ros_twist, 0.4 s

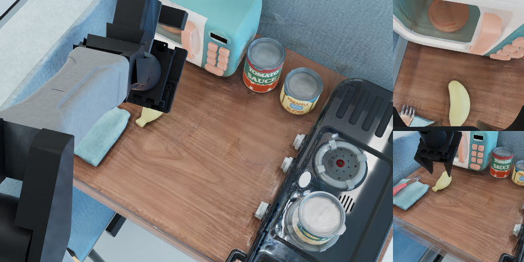R 338 97 61, 46 9 -88, 21 -98 1, 54. Camera 39 -173 823, 35 21 -91, 51 -86 0

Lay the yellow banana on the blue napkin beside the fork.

twist: {linear: {x: 0.005, y: -0.003, z: -0.031}, angular: {x: -0.01, y: 0.00, z: -0.04}}
gripper: {position: 0.054}
